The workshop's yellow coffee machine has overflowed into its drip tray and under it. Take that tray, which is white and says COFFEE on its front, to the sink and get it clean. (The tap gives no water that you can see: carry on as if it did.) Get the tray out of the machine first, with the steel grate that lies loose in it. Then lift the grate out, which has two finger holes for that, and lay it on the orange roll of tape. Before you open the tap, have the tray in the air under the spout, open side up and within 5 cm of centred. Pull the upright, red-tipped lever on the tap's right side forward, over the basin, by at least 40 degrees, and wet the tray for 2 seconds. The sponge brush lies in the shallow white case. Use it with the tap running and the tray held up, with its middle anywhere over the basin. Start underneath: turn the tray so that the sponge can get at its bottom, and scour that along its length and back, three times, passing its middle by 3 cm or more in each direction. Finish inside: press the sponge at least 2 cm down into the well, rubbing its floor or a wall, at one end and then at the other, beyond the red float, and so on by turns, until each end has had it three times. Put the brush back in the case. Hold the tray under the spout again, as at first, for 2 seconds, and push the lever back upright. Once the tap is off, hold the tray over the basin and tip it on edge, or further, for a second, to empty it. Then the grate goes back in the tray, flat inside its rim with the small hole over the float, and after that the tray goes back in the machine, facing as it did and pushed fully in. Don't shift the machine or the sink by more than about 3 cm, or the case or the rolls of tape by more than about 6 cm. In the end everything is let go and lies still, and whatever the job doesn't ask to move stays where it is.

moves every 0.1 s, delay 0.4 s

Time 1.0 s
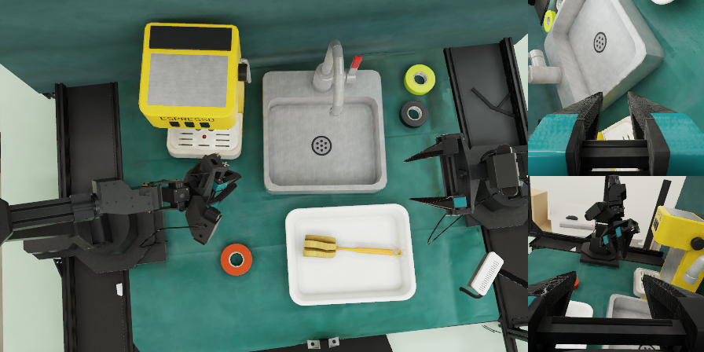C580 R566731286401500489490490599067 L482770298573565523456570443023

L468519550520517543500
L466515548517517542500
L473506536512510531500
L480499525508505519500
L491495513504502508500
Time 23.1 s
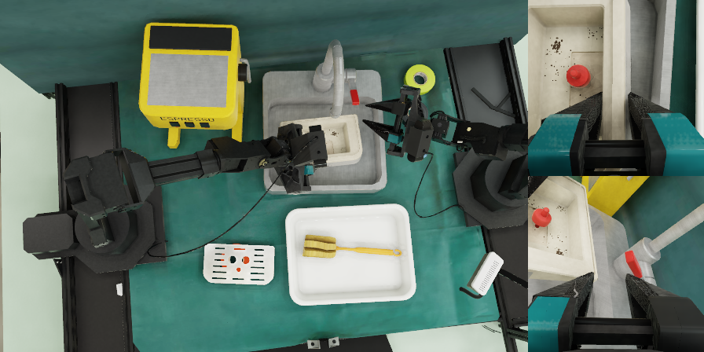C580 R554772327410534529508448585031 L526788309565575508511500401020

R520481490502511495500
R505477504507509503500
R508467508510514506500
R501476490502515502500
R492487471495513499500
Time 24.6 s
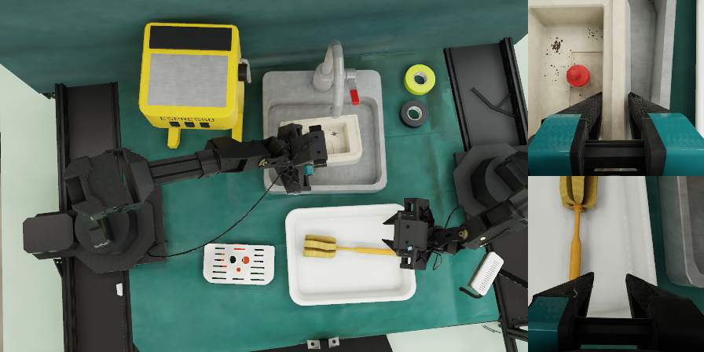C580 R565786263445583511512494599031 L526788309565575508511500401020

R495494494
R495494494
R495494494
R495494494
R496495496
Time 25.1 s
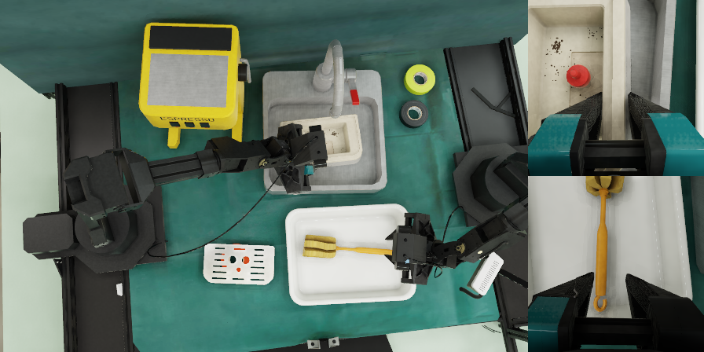C580 R567789257448585508512498599031 L526788309565575508511500401020

R498497497
R498498499
R499498499
hold
hold
R498506501
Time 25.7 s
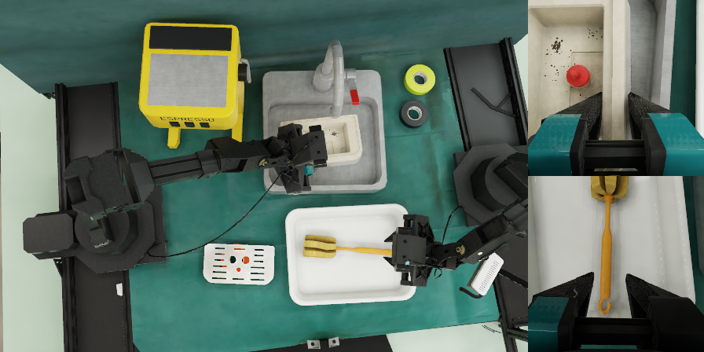C580 R566787256447585507512499599031 L526788309565575508511500401020

R496512501502500500500
R492524502
R488532502
R488532502500499499500
R490529503
R494523503
R497518503500500500500
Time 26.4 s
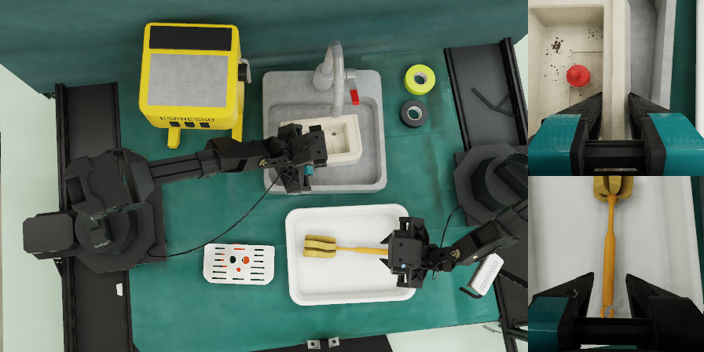C580 R564791255447584508511498599031 L526788309565575508511500401020

R499511503
R501506504
R501503505500501500468
R501503506500502500468
R502503506500501499482
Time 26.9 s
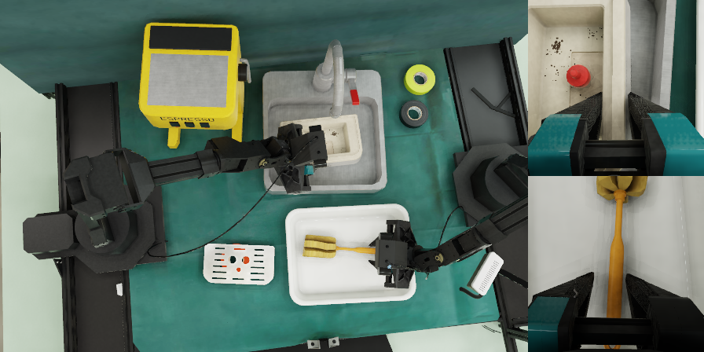C580 R560802254446584506509499600031 L526788309565575508511500401020

R503504507501501499489
R503504506501501499489
R503503505501501499489
R502502503
R501501502
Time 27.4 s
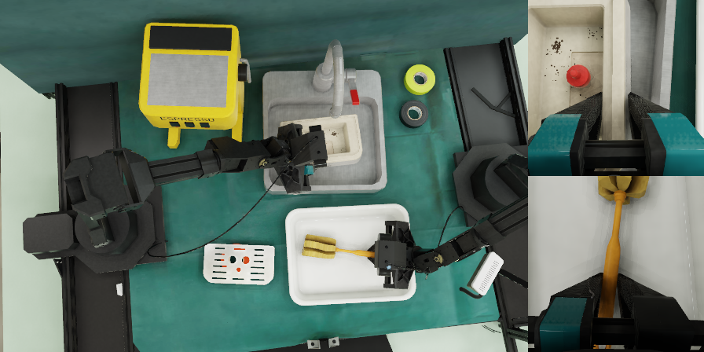C580 R560802253446584505509500600012 L526788309565575508511500401020

R501501503
R501501502
R499492500499501500490
R498483499499501501490 L500500500
R503462504498500503490 L505498491507505495490
R507443506497499505490 L510494483514510491490
R521435523497500506490 L512484477529512486490
R536438537498502505490 L513480477530511484490
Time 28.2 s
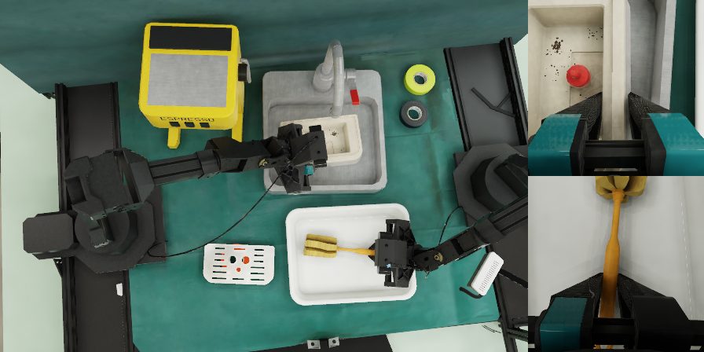C580 R560803255447585506510499599012 L526788309565575508511500401020

R527460527498502504490 L509481483530507489490
R534473530499500501490 L492484494537500497490
R546476537 L475486504546493502490
R544478549501500494490 L464491512552491507490
R534485554502502489490 L461495516553492510490
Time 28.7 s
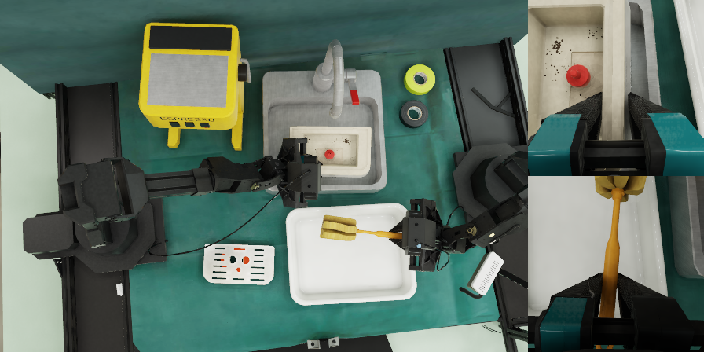C580 R569781265443582506511501599012 L530783303578559518498531405020

R524486556500505487490 L472492515552498505490
R520483553497507488490 L483491510552505502490
R515475543495504495490 L493485500541508498490
R510466534493501502490 L499482492531509494490
R504460527495497510490 L501490492517506496490
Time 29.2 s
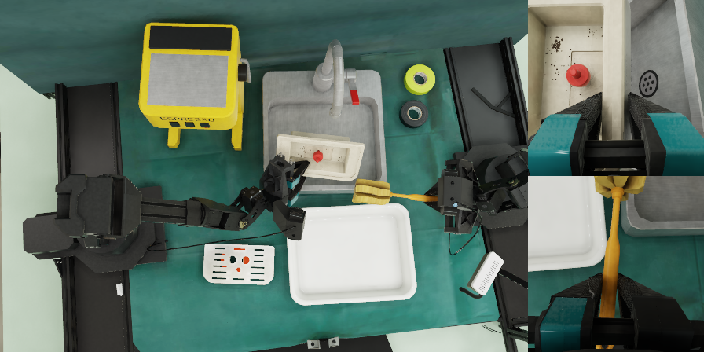C580 R587773286451587509510496599012 L520774307575534557498587451020

R499456525498496515490 L501500494507503499490
R481465524500499513490 L500507496
R465475524499502508490 L500508497
R442484517500499505490 L500509497
R428488514502498504490 L501508497
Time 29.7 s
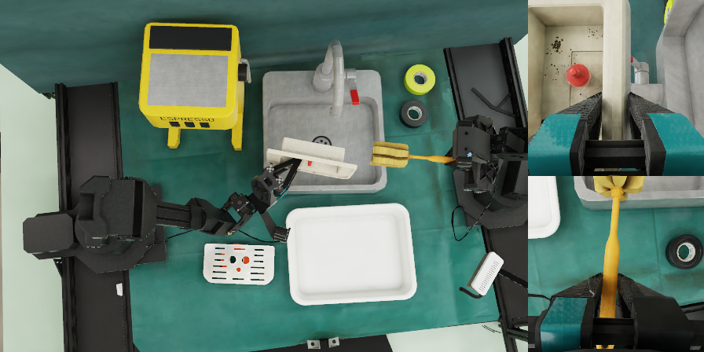C580 R596764304456590505510500599012 L517765307579498561503600500020

R420490510503496504490 L500507497
R420489510503497504490 L501504498
R421489511502498504490 L500502499
R422489511502498505490
R440489506502498505490
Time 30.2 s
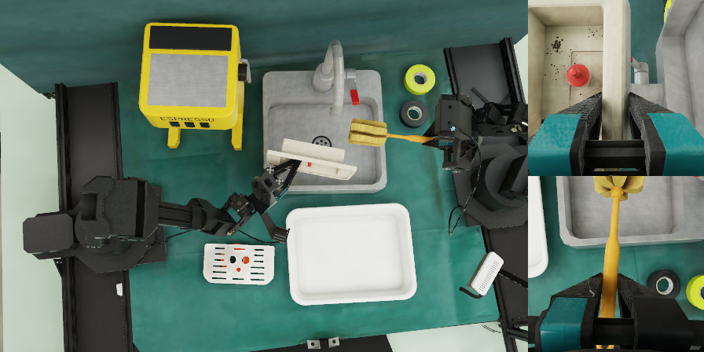C580 R579759313450586505512502599012 L517766307579498561502600501020

R457488502502499505490
R474489500502499504490
R483489499502499504490
R488489498501499504490
R490489498501498504490
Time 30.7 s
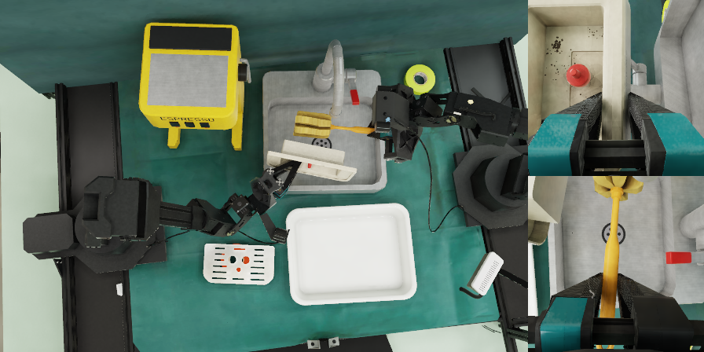C580 R551758317448586505510501599012 L517766306580499560501600501020

R490488498501498504490
R490488498501499504490
R492491498501499503490
R496495499
R498498500
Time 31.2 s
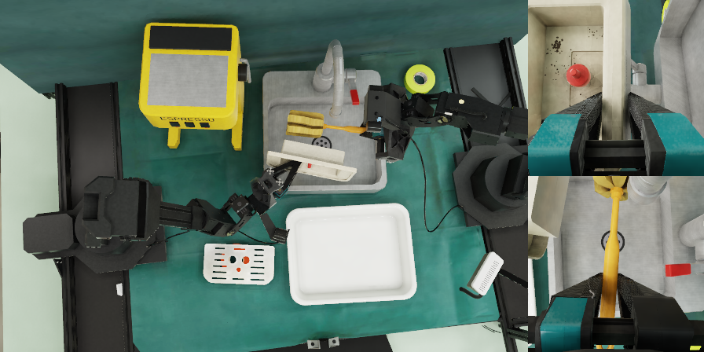C580 R548758317448585505511500599012 L517767306580499560501600501020

hold
hold
hold
hold
R497497493501496501490
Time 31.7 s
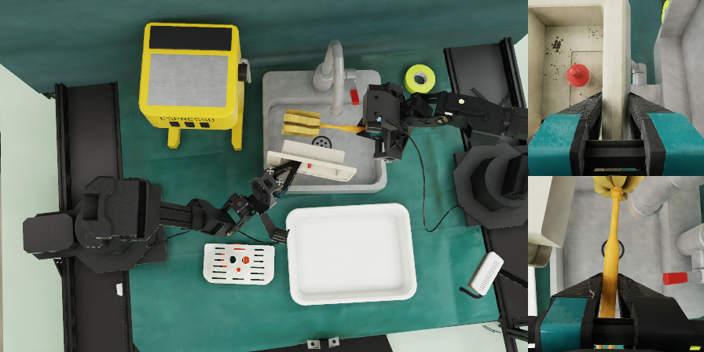C580 R546756317445584506510500600012 L517767306580499560501600501020

R494494485501493501490
R491494483500495501490
R489496486
R505499490
R521499489
R552499484500499502490
R577500480
R579502481
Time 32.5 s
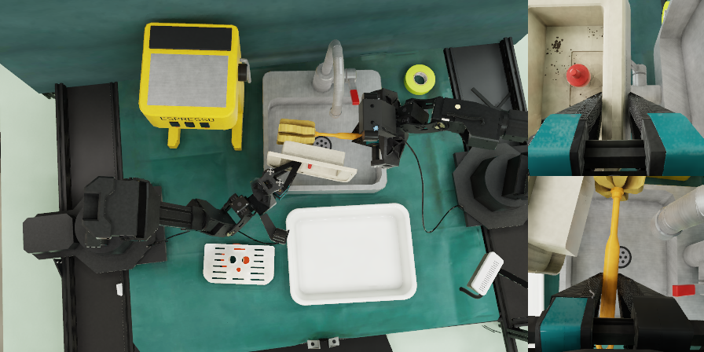C580 R543754313444583503505499600012 L517766306580499560501600501020

R572507485
R540509493499499496490
R513509498499500495490
R473509506499500495490
R443508511499500496490
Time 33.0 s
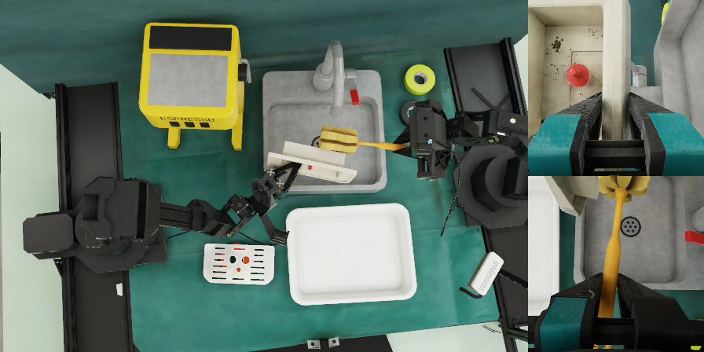C580 R567752306441581504504499600012 L517766306580499559501600501020

R423504514
R417501514500500501490
R436499510
R457498505
R498497497
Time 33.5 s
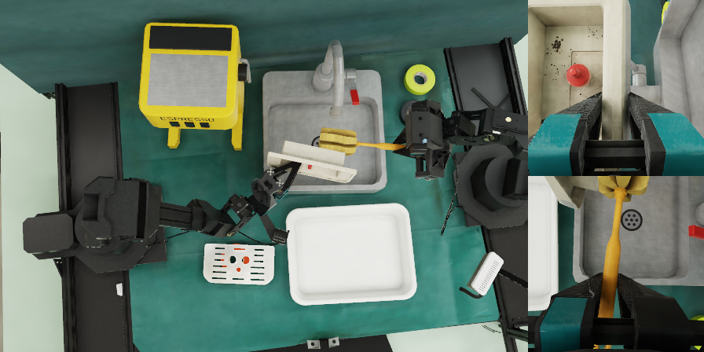C580 R561754308445584503504499600012 L517767306580499560501600501020

R529497492500499502490
R562498487
R581500483
R580503484
R571506485
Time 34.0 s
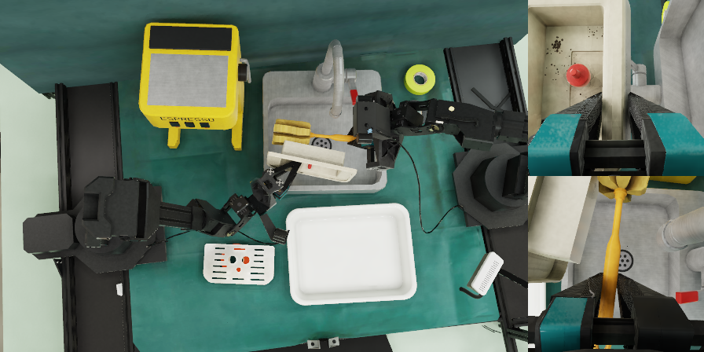C580 R543754311444583503504499600012 L517767306580499560501600501020

R540509492499500497490
R513510498499500496490
R473510505499500495490
R444509510499500495490
R423505513499499498490
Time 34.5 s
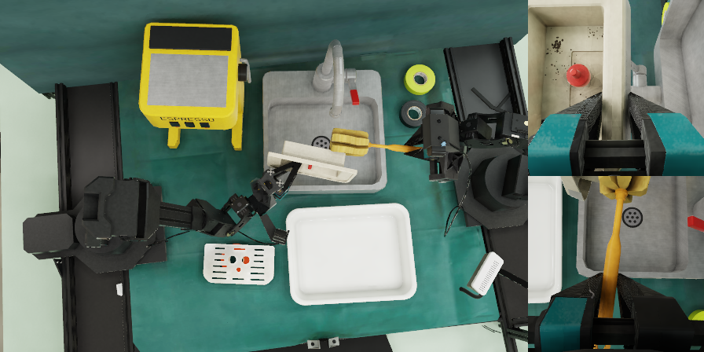C580 R572752305442581503504499600012 L517766306580499560501600501020

R416501513500499501490
R436500509
R457498505
R498497497500499502490
R530497492
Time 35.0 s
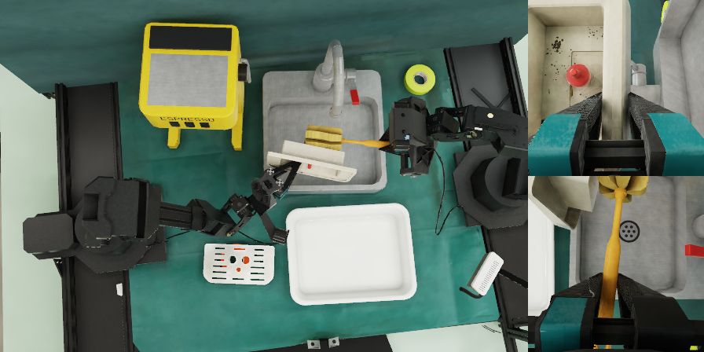C580 R554754309445584503504499600012 L517767306580499560501600500020

R562498486
R581500483500500502490
R580502483
R572506486500499499490
R540509492500499496490
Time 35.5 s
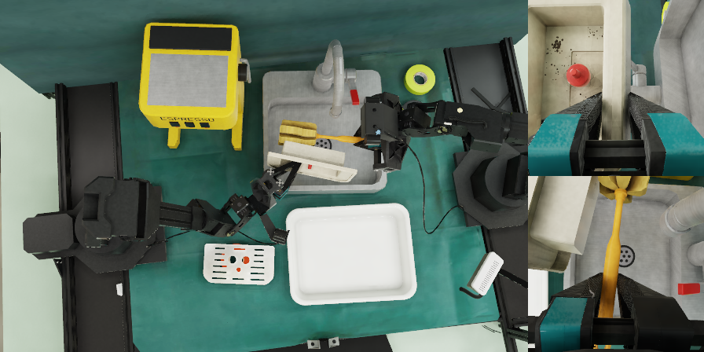C580 R547754310444583503504499600012 L517767306580499560501600501020

R513510498499500495490
R473510505499500495490
R444509510498500496490
R424505513
R418501514500499500490
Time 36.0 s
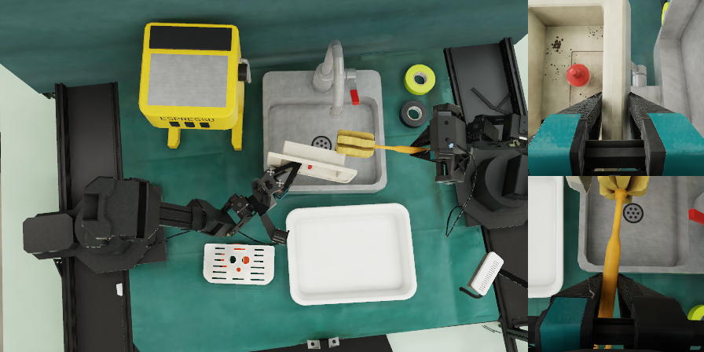C580 R573752305442581504504498600012 L517767306580499560501600501020

R444500508
R471498503500499502490
R490498499
R497499498
R499499498
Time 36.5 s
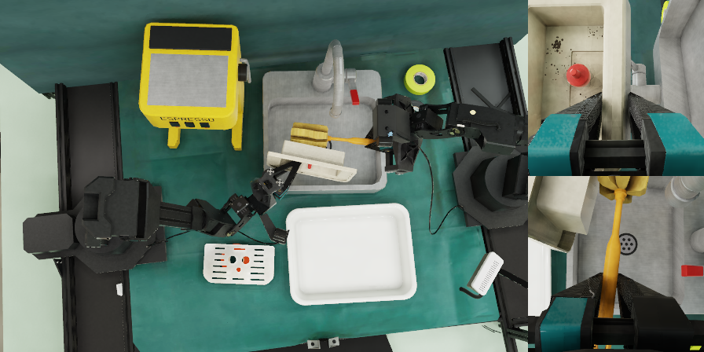C580 R548755310445584503505500600012 L517767306580499560501600500020

R499499498
R499499498
R499499498
R500499498
R500499498
R500499498
R500499498
hold
R523499494498499498490
R547499489495498497490
R561503487496499498490
R562508488 L499500503
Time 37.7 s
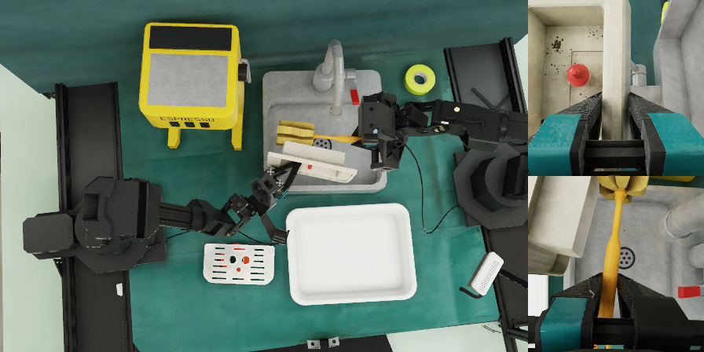C580 R543754311444583503504500600012 L517767306580499560501600501020

R560509489 L499500502
R559509490500500498490 L499500502
R560509491500501498490 L499501502
R561509491500502499490
R558510493499505497490 L499500502
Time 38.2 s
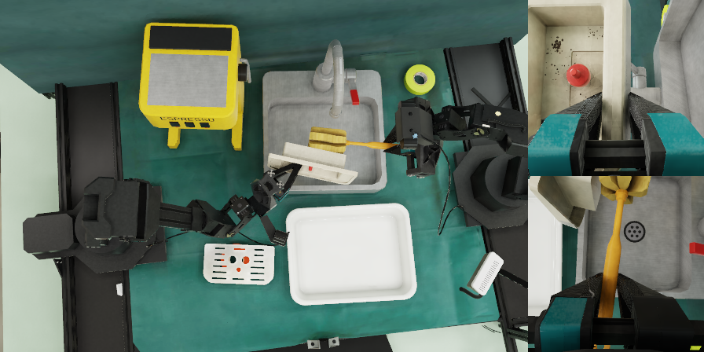C580 R562753307444583499502503600012 L517767305581499559501600501020

R554512494498508496490
R539513491497512494490 L499502496500499500490
R525513486496515493490 L498502495499496500490
R501512476497512492490 L492504494499490500490
R483509473499510493490 L489505493498486500490
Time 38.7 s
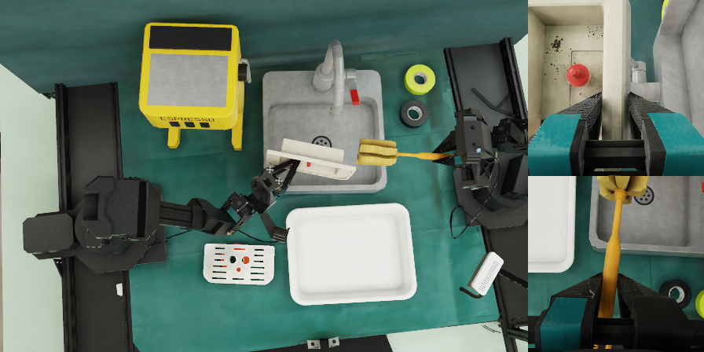C580 R585752302442581500501501600012 L516767307579499561501600500020

R472504465501513494490 L488503493498485499490
R468499460502518496490 L489503493498484499490
R458497445503523496490 L491502494499487499490
R447496435504529497490 L494501494500490499490
R432499434504535496490 L497500494500494500490
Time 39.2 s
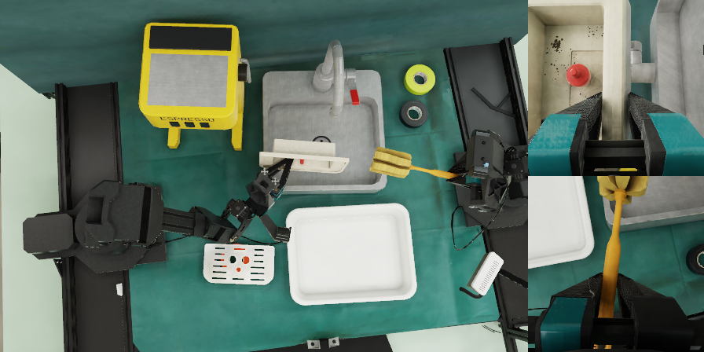C580 R591754290448585504523509597012 L511769308569501573501600498020

R421500437503539497490 L499499494500497500490
R411501455502542498490 L502498494
R408501470502543498490 L504498494
R411501493502542498490 L505498494
R418501507503540498490 L505498493
